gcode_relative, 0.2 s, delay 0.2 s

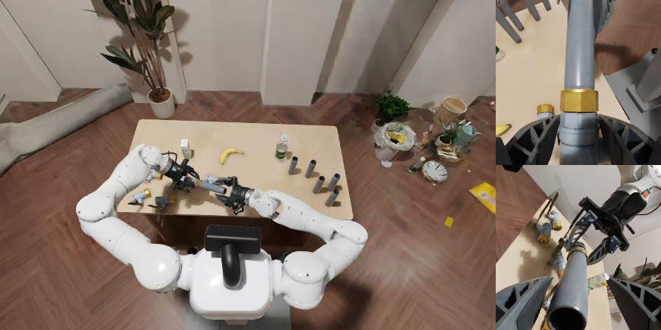R 394 101 207, 35 88 -33, 59 7 80, 60. L 438 217 164, -5 -67 -74, -94 29 -20, 40. Camera -153 -35 1273, 54 1 -84, 6 -100 2

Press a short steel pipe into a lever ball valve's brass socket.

T1 G91 G1 X0.0 Y0.4 Z0.4 A-9.7 B-19.5 C9.5 S55.8
T2 G91 G1 X0.0 Y0.0 Z0.0 A0.0 B0.0 C0.0 S21.8
